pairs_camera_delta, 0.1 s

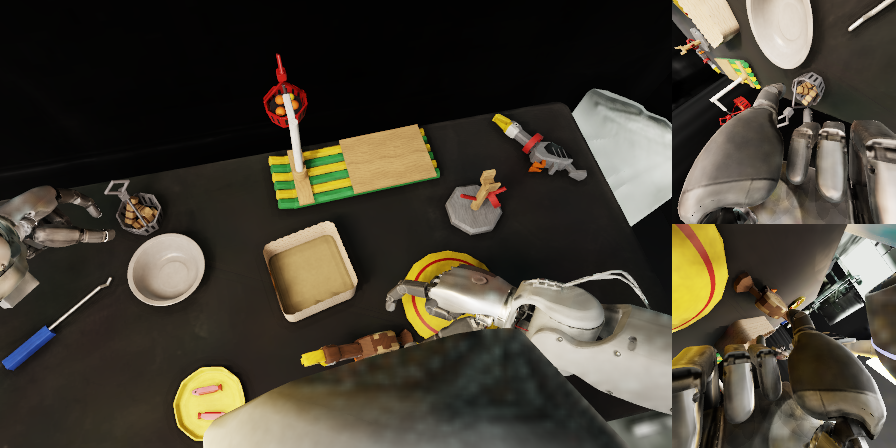R 105 156 716, -65 52 55, 35 85 -40, 54, tips -60 -58 203, -58 -123 203, -28 -75 100, -8 -78 94, 10 -86 82. L -377 3 746, 49 25 84, -64 -55 54, 47, tips -51 68 197, -50 125 198, -26 77 97, -6 80 93, 13 86 84. Camera 788, 0 -42 -91

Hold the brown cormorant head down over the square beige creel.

R: position x=-9 y=+9 z=-7 rotation rx=-1.3 ry=-3.3 rz=+4.3 grip=+3 thumb thumb_x=+0 thumb_y=+0 thumb_z=+0 index index_x=+0 index_y=+0 index_z=+0 | L: position x=+0 y=+0 z=+0 rotation rx=+0.1 ry=+0.1 rz=+0.0 grip=+2 thumb thumb_x=+0 thumb_y=+1 thumb_z=+0 index index_x=+0 index_y=-1 index_z=+0
